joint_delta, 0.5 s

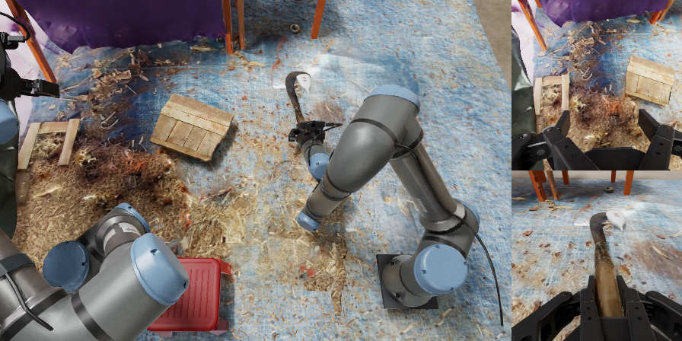R joints -34 -138 -128 41 49 32, 566 -182 49, 84 7 -53, 9 -100 0, 32. L joints -44 -53 -111 -85 70 41, 370 530 477, 48 -1 -88, -1 -100 1, 88. Camera -152 17 1143, 44 -2 -90, 1 -100 2

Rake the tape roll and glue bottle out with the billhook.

R527509450524481527468
